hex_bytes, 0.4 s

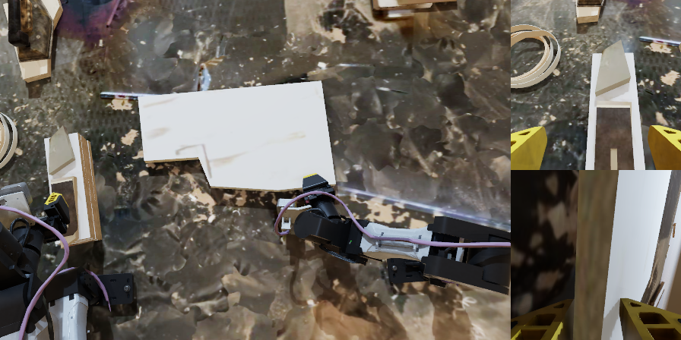R 130 1034 174, -26 56 79, -16 -83 54, 29. L -441 863 105, -22 60 77, 97 5 24, 70. Camera 1073, 0 98 20, 100 0 0

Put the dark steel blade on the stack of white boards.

7E166385181D7D2812BB1800800800800800800415
